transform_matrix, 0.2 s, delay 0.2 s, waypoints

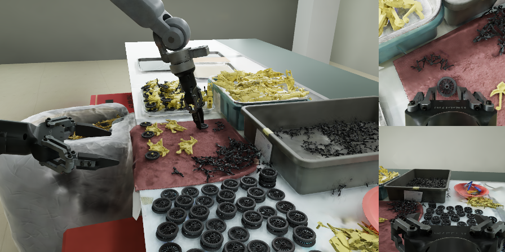R 428 -223 186, 96 12 -26, 12 -99 -1, 102. L 683 221 20, 27 -14 -95, -44 -90 0, 39. Camera 453 -701 421, 19 90 -39, 98 -20 0
right matrix: 0.255 0.125 0.959 0.428 0.019 -0.992 0.124 -0.223 0.967 -0.013 -0.256 0.186; gripper: 0.102
left matrix: 0.858 -0.435 0.273 0.683 -0.413 -0.900 -0.136 0.221 0.305 0.004 -0.952 0.020; gripper: 0.039

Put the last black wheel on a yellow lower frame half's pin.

left matrix: 0.736 -0.632 0.242 0.616 -0.600 -0.775 -0.199 0.189 0.313 0.001 -0.950 0.057; gripper: 0.028
